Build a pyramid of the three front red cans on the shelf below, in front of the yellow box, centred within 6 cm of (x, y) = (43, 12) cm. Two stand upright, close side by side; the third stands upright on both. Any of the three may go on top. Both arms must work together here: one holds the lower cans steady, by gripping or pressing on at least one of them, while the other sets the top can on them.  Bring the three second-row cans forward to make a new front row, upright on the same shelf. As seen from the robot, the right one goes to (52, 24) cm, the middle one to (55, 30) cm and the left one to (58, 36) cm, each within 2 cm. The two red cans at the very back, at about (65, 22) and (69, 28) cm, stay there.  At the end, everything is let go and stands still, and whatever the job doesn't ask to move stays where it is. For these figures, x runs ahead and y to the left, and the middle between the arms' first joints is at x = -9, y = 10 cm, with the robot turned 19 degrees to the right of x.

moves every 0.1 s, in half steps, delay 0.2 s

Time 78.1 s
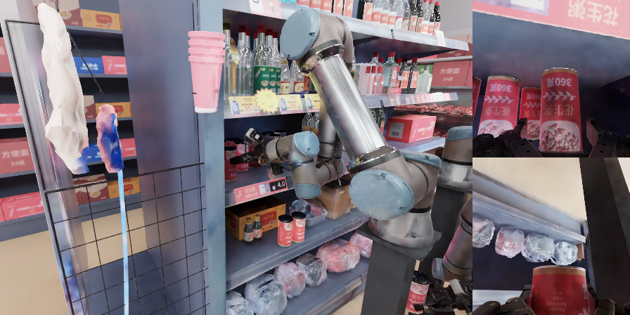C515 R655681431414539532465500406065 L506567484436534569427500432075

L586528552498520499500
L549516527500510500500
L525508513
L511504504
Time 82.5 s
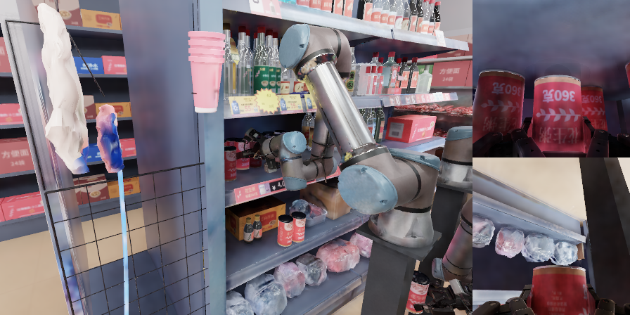C515 R655681431414539532465500406065 L508570514445534576419500441063

L503498460500462500490
L503498455500458500490
L503498453500458500490
L503500453500456500490
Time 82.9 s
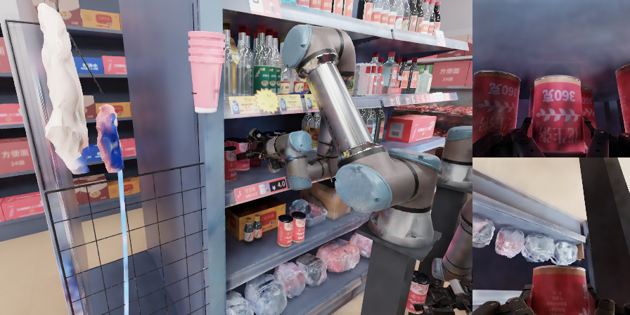C515 R655681431414539532465500406065 L508570510435534568427500431063

L503502453500456500490
L503504453500456500490
L504504451500456500490
L503510453500456500490
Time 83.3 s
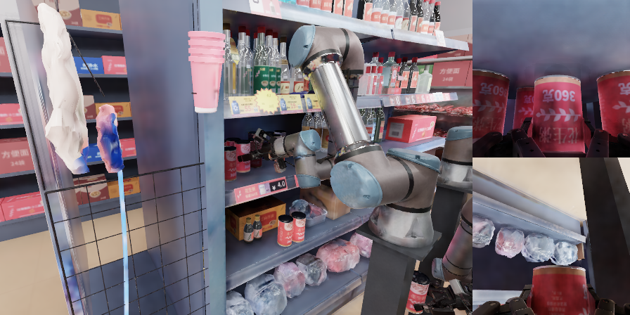C515 R655681431414539532465500406065 L508571504424535555441500419063

L503516453499458502490
L503514464499468502490
L501510475499478502490
L502508485499488502490
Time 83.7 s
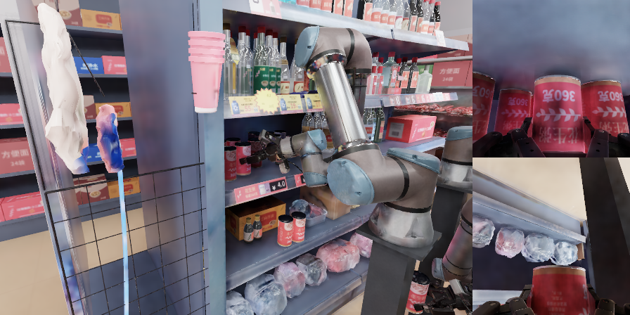C515 R655681431414539532465500406065 L508572498415535541457500410063

L500506493500494500514
L500504496500496500512
L501504498500498500512
L500502500500500500512
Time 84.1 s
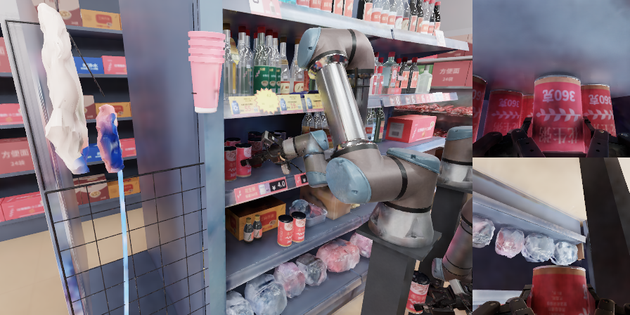C515 R655681431414539532465500406065 L509572497413534536461500408063

L519490492500500500509
L536476487
L561456476
L580440469
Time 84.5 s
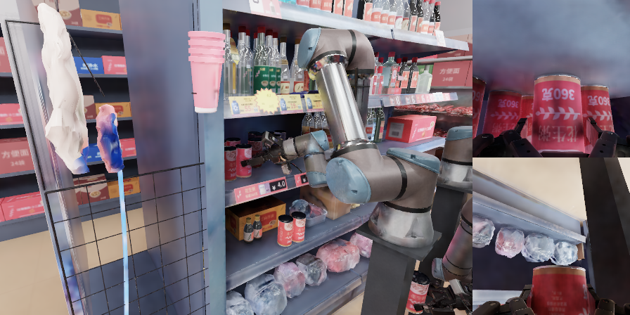C515 R655681431414539532465500406065 L510572496413534536462500408074

L566450472
L547464479
L526478488
L513488494
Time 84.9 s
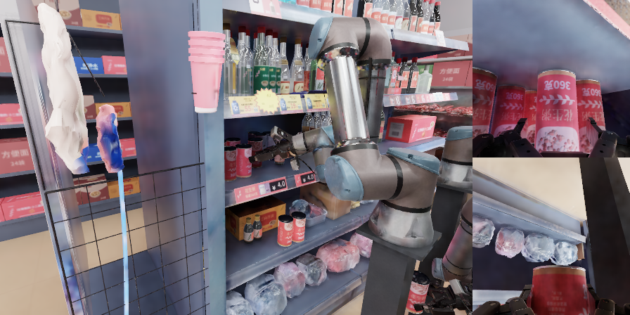C515 R655681431414539532465500406065 L518566493413534536462500407074

L505494499
L503496499
hold
hold
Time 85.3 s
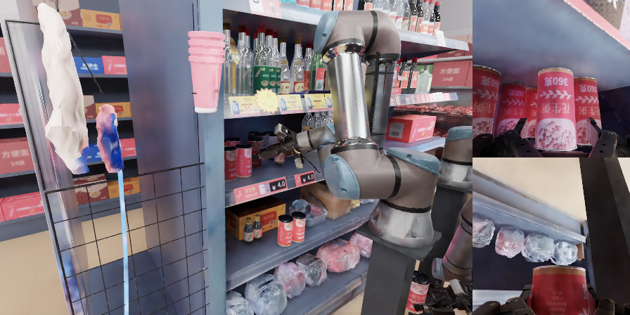C515 R655681431414539532465500406065 L520565492413534536462500408074

hold
hold
hold
hold
hold
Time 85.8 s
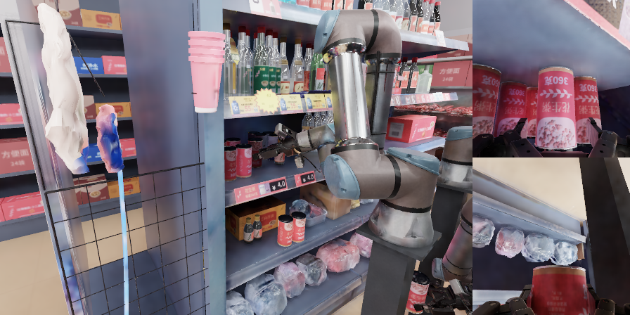C515 R655681431414539532465500406065 L520564492413534536462500408074

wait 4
L504506509498506499500
L515518533497520493500
L535532563496542491500
L556536592498562492500
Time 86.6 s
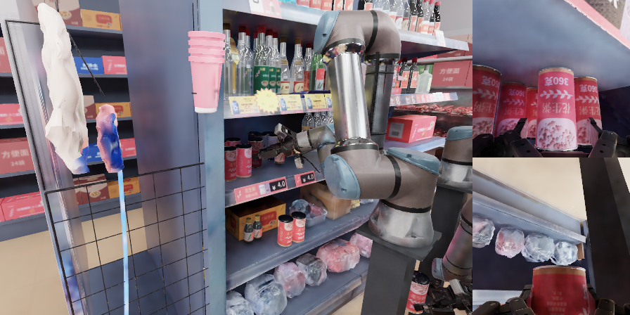C515 R655681431414539532465500406065 L520565493414535537461500408074

L575528608499578497500
L583514606504582505500
L575502585507570509500
L557496557507550509500
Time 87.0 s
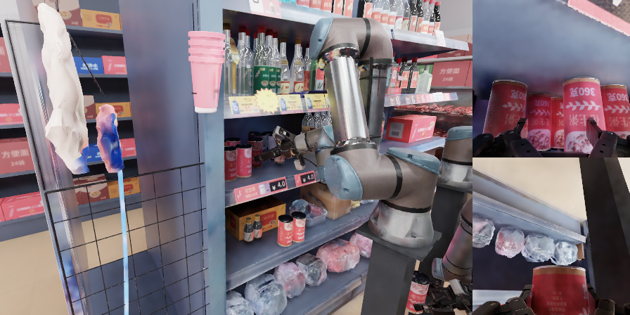C515 R655681431414539532465500406065 L527570504428538557438501421074

L536494533503530507500
L520496517502516504500
L509498508501506503500
L502498504
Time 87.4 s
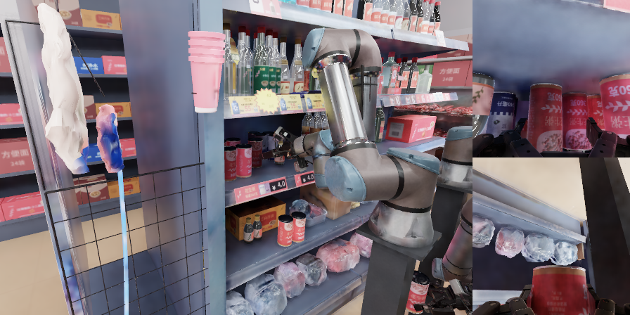C515 R655681431414539532465500406065 L533569510439535572424500435074

hold
hold
hold
hold
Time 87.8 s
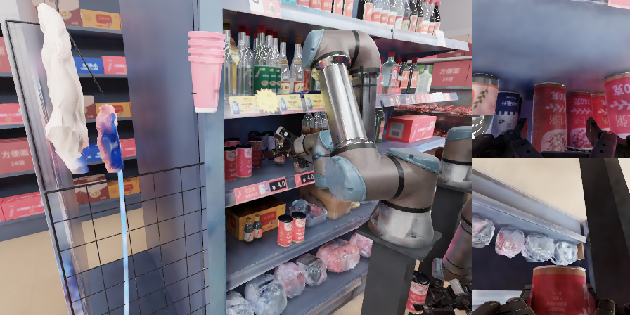C515 R655681431414539532465500406065 L533569511440534572423500436074

L496504511500502500500
L483514539498508499500
L466524573498516499500
L446528598498522499500
L433526607500526500500
L435518592500524500500
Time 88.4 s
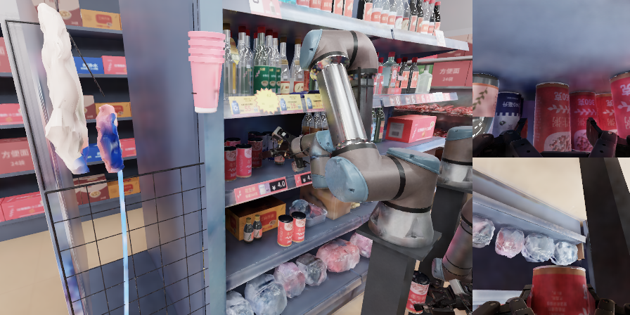C515 R655681431414539532465500406065 L531571517443534575421500439074

L451510566500516500500
L467506539500510500500
L481502519
L490502508
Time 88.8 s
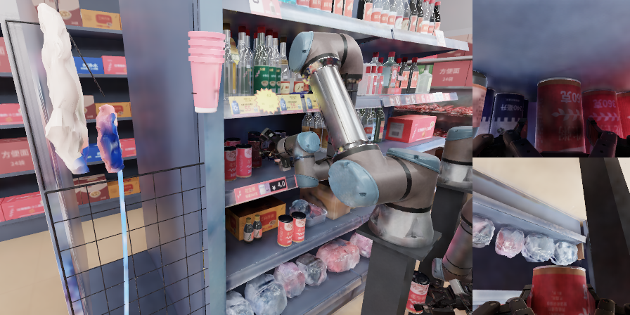C515 R655681431414539532465500406065 L524573527450534579415500447074

L495502504
hold
hold
hold
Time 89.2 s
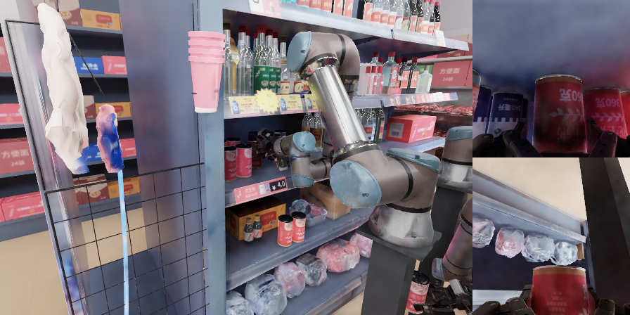C515 R655681431414539532465500406065 L523573528451534580415500447074

hold
L501500498500500500460
L501498498500500500460
L501498498500500500460
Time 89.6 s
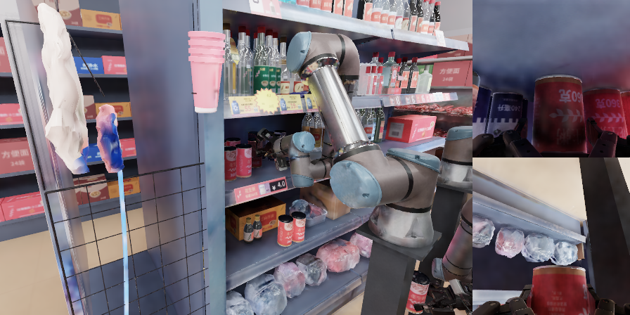C515 R655681431414539532465500406065 L523573528451535580415500448074

hold
L501498498500500500460
L500498500500500500460
L503488495500500500460
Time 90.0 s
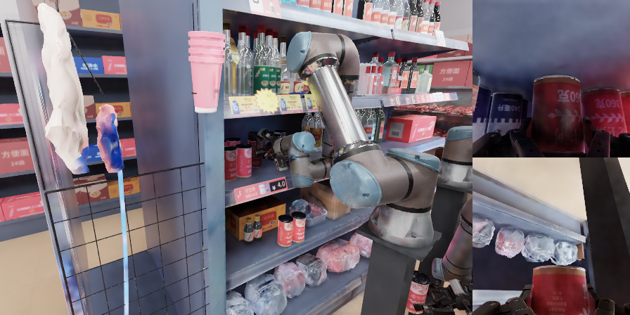C515 R655681431414539532465500406065 L523573528451535580415500448065

L506478490
L505478491
L504480493
L502488497
